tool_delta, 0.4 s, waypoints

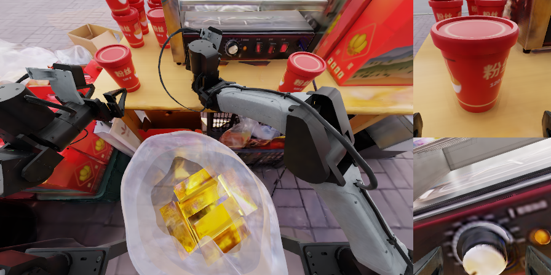R -11 270 510, 1 0 100, 96 28 -1, 65. L -281 272 306, 17 16 97, 99 -1 -17, 98. Camera 344, 1 87 49, 100 -1 0

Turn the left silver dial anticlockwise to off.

R493500504501497605501 L500500500500500500501
